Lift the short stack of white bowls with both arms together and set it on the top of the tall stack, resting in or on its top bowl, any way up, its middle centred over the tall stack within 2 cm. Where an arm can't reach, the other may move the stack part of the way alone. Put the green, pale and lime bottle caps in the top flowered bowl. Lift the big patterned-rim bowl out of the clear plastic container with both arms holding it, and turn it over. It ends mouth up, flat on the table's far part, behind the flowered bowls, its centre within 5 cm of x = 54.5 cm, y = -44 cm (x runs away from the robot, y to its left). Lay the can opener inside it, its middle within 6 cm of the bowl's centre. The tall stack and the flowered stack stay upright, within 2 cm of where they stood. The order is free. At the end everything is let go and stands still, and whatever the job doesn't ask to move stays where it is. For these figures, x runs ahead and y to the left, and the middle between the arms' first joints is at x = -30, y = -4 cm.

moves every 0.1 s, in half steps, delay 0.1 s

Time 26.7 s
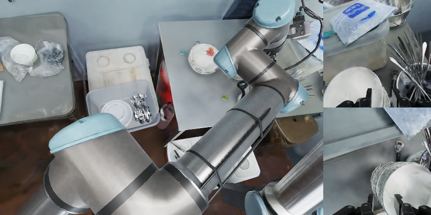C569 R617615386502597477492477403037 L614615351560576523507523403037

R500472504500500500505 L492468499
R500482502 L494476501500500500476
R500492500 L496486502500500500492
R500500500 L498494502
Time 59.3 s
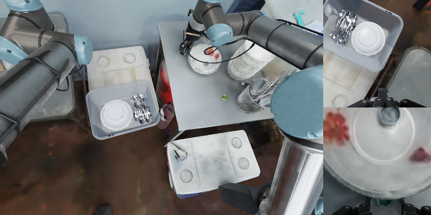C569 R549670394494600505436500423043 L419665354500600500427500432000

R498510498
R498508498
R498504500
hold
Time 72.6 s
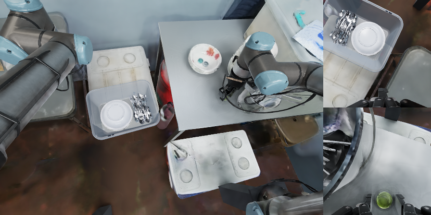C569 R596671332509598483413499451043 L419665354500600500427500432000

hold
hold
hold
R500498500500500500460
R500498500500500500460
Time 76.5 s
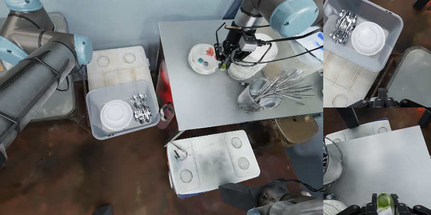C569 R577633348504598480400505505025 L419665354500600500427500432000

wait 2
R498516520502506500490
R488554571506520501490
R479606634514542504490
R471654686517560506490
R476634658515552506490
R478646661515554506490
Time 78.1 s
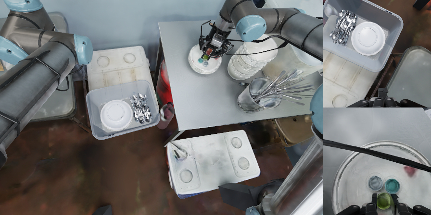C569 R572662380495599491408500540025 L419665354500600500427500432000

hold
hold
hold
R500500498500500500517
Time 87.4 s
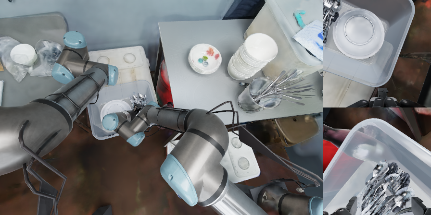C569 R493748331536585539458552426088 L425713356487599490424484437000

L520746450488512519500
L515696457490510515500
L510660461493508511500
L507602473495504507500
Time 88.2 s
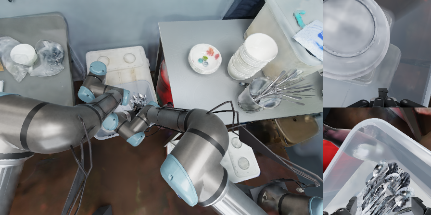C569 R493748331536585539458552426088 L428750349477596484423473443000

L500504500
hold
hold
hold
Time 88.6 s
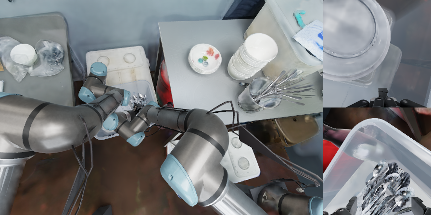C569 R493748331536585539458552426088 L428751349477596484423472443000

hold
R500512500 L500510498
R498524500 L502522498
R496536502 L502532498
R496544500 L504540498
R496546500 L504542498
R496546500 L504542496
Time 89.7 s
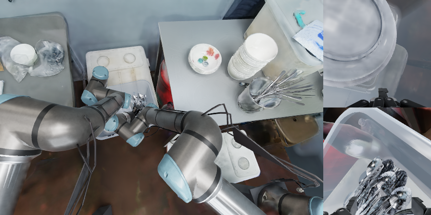C569 R492756332536585539458552426088 L428759348477596484423472443000

R498526498 L502524498
R498524498 L502522498
R498524498 L504520498
R498524500 L504520498
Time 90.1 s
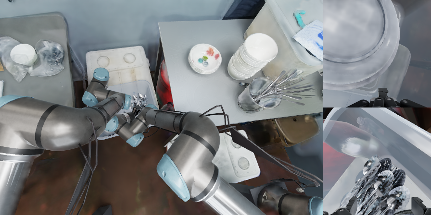C569 R491759332536585539458552426088 L428762348477596484423472443000

R500522500 L504518498
R500522500 L502518498
R500520498 L502516498
R500518498 L502516498
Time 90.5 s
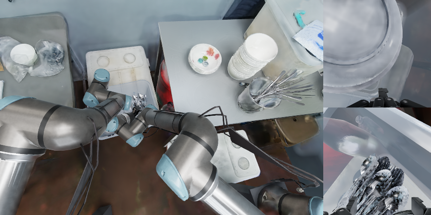C569 R491761332536585539458552426088 L429764348477596484423472443000

R500518498 L502514498
R500516498 L502512498
R500516498 L502512498
R500514498 L502510498
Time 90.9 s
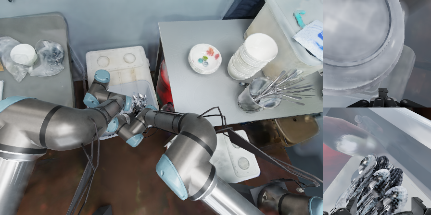C569 R491763332536585539458552426088 L429766348477596484423472443000

R500514498 L502510498
R500514498 L502510500
R500512498 L502510500
R500512498 L502510500
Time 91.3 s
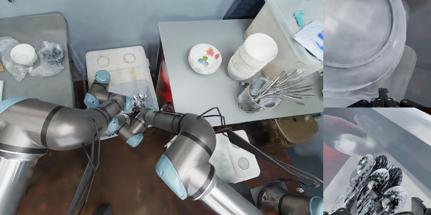C569 R491764332536585539458552426088 L429767348477596484423472443000

R500512498 L502510498
R500514498 L502510498
R500514498 L502510498
R500514498 L502508498
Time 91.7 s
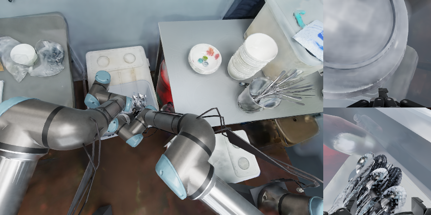C569 R490765332536585539458552426088 L429768348477596484423472443000

R500512498 L502506500
R502508498 L502504500
R502506498
R502506496
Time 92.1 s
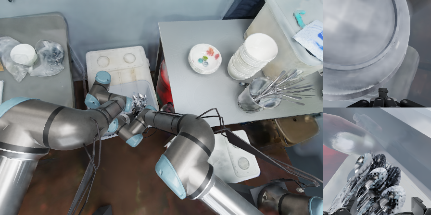C569 R490765332536585539458552426088 L429769348477596484423472443000

R502506496
R502506498
R500504498
hold
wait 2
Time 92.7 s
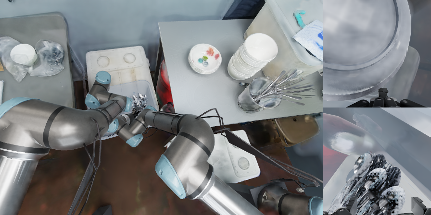C569 R491766332536585539458552426088 L429769348477596484423472443000

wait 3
L500500498
R498498502 L502500496498500498500
R496498502 L504500496496500496500
R496498504 L506500497497500494500
R496498504 L506500497495500491500
R496498504 L506502497495500491500
R496498504 L506502497495500491500
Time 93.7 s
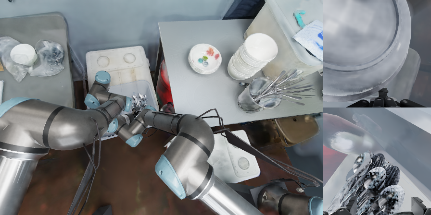C569 R490766332536585539458552426088 L430769347479596483422473443000

R496498504502500502500 L506504497495500491500
R496496504 L504504496497502494500
R496496504 L506504497497502494500
R495496506 L507504495
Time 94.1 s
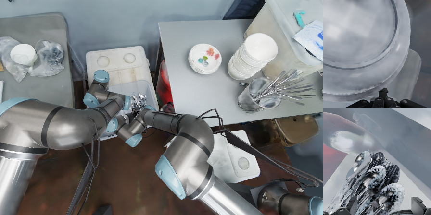C569 R489766332536585539458552426088 L431769347483597481421475444000

R493494505502500502500 L507504495
R493492507 L509504493
R491490507502500504500 L509504493
R491486507 L509500493
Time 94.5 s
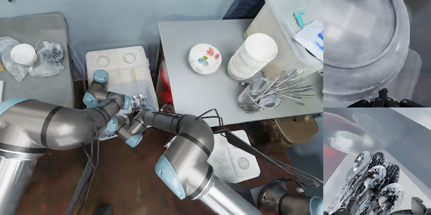C569 R489766332536585539458552426088 L431769347483597481421476444000

R491484507 L509498493
R491478509 L509492493
R491472509 L509488495
R491468511504502504500 L508482497498500496500
R491464511504502504500 L510476499
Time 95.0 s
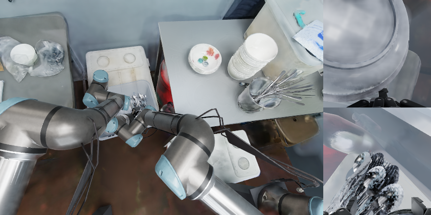C569 R490765332535585539458552426088 L431769346484597481421475444000

R490462513505502507500 L510474499
R490462513505500507500 L508474499
R490460513505500507500 L508472499496500496500
R492460515505498507500 L510472499
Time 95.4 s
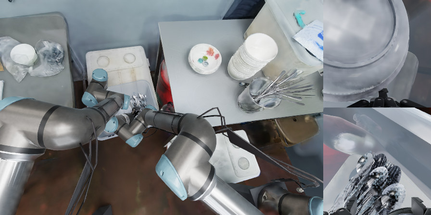C569 R490763332535585539457552426088 L431766347484597481421476444000

R492460515505498509500 L512472499
R494460515505498509500 L514470500496498496500
R493454509507504511500 L514466502497502494500
R491448505509508513500 L513460506497506494500
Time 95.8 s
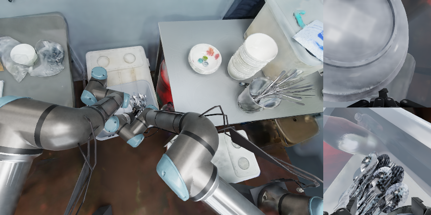C569 R490760332533585540457552426088 L432763347485597480420476444000

R490444501508512515500 L515456508497510492500
R488440499510514517500 L515452510495514491500
R486442496510514517500 L515454510495514491500
R482440496510514517500 L513452510495514491500
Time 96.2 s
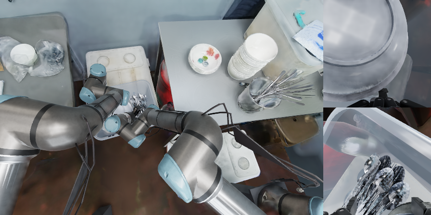C569 R490755332531586541452552429088 L432758348487597479418477447000

R480440496510514517500 L511452511495514491500
R478438496510514517500 L509450511495514491500
R476438497510514517500 L507450511495514491500
R476438497512514519500 L505450511495514491500
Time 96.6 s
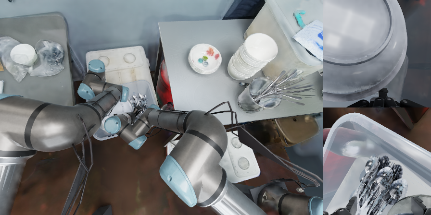C569 R490750330529586542445551434088 L433753349488597478415479452000

R478448500510512515500 L505460509495512491500
R478446501510510515500 L505460509495510493500
R477446503509510513500 L505458509495508493500
R477442505509508511500 L505454509497508494500
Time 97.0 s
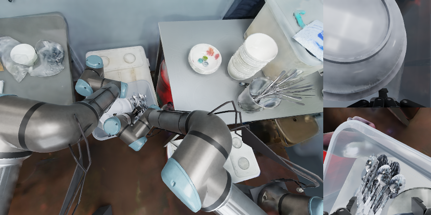C569 R488745328527586543439550438088 L432748350490597477412480457000

R477440505509508511500 L505452509497508494500
R477438505509508511500 L505450509497508494500
R479436506509508511500 L505450509495508493500
R481444508507508511500 L505456507495508493500
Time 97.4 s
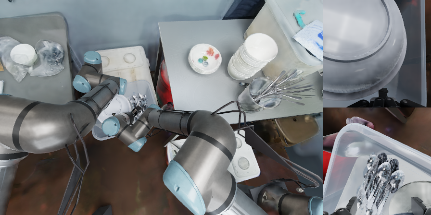C569 R487740328525586544436549441088 L432742352490597476410481460000

R483454508507506509500 L506468503496506496500
R485466510505504507500 L506478501496504496500
R487474511503502506500 L506488499
R489478511504502504500 L508492497
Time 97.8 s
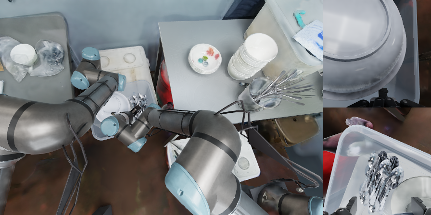C569 R486736327524586545433549443088 L431738353491596475409482462000

R491482511 L508496497
R491482511 L508496497
R491484511 L508498497
R491484511 L508498497
R491484511 L508498497
R491484511 L508498497
R491484511 L508498497
R491484511 L508498497
R491484511 L508498497
R491484511 L509498495
R489472511504502504500 L506486499
R487460511505502507500 L506474501498502498500
R485448510505504507500 L504464502496504496500
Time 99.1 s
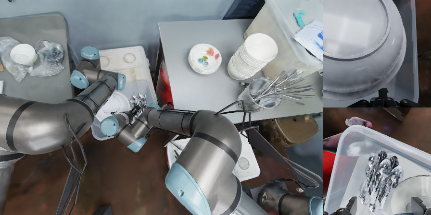C569 R486735327524586545433548444088 L431737353492596475409482463000

R483442510505504507500 L504456502496504496500
R481438512505506507500 L504452504496504496500
R481438512507506507500 L504450504496504496500
R483436512507506507500 L503450506497504494500
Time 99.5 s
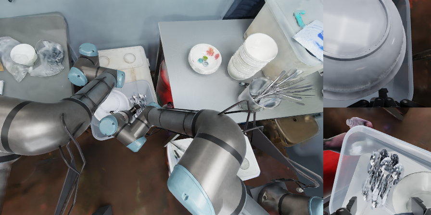C569 R485731327524586545432548445088 L431733354492596474408483464000

R485444512507504507500 L504458504496504496500
R485444512505504507500 L506458503494504495500
R485444512505502507500 L506458503494504495500
R486440513505502507500 L506454503494502495500
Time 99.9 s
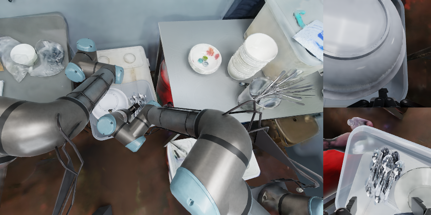C569 R484725328524585546430548447088 L430728355493596474408484466000

R484438514505502507500 L504452502497502494500
R486436515505502507500 L504450502497502494500
R486436515505502507500 L504448502497502494500
R486436515505502507500 L504448502495502493500
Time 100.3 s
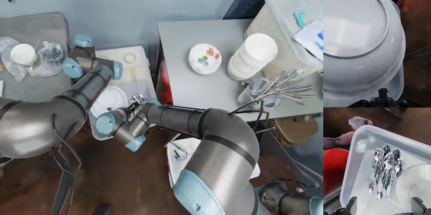C569 R483720328523585547429547448088 L429722356494596473407485467000

R486444515505502507500 L506456503496502496500
R488444515505502507500 L506456501496500496500
R490442515505500507500 L506456501496500496500
R490440515505500507500 L508454499494500495500
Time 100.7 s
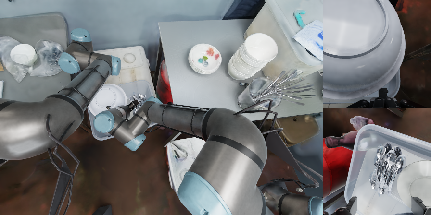C569 R483715328522585547428547449088 L429717356495596472407486467000

R492438515505500507500 L508452499494500495500
R492436517505500507500 L508450499494498495500
R492436517505500507500 L506448501495498493500
R492434519505500507500 L506448501497498494500
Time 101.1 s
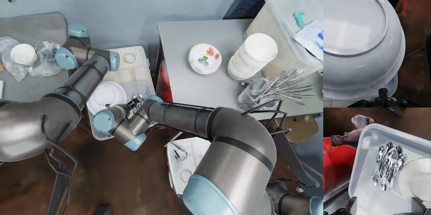C569 R482709329521585548428547449088 L429712357496595470407486467000

R494444517505500507500 L508456499497498494500
R496444518505498507500 L508456497496498496500
R498444518506496505500 L511456495496496496500
R500440520505496507500 L511452495496496496500
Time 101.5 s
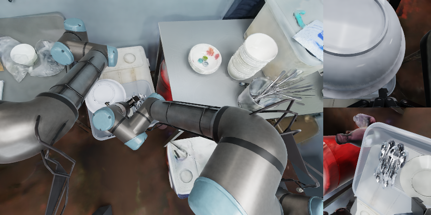C569 R482704330519585549428546449088 L429706357498595469407487466000

R500438520505494507500 L513450495494494495500
R502436520505494507500 L513448493495494493500
R502436520505494507500 L513448493495494493500
R502436520505494507500 L513448493495494493500
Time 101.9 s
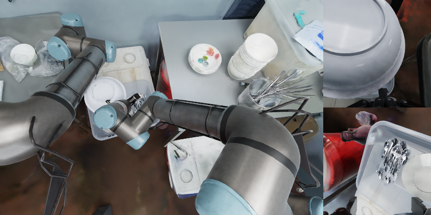C569 R483699331517585550429546447088 L429701357500595468407488465000

R500446518504496504500 L513458495496496496500
R504448519504494504500 L515458494498494496500
R500500500500500500500 L500500500500500500500
R500500500 L500500500
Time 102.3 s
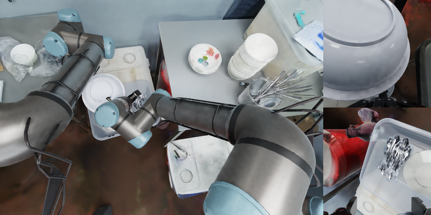C569 R483693332515584552429545446088 L430697356503594466408489463000

R500508496 L498506502
R500508498 L498504502
L498504500
hold
